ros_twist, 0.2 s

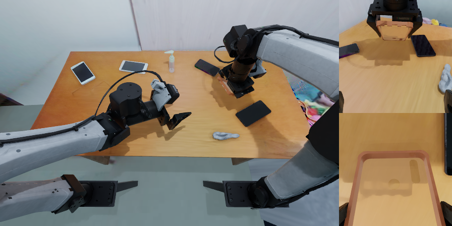R 385 -254 107, 15 -21 -97, -92 -40 -5, 84. L 282 -36 167, 41 -87 -27, -90 -43 0, 98. Camera 54 -3 565, 43 1 -90, 0 -100 -1

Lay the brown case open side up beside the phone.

right_twist: {linear: {x: 0.035, y: -0.068, z: -0.050}, angular: {x: -0.59, y: -0.26, z: 0.06}}
right_gripper: {position: 0.078}
left_twist: {linear: {x: -0.026, y: 0.052, z: 0.029}, angular: {x: 0.08, y: 0.05, z: 0.01}}
left_gripper: {position: 0.098}
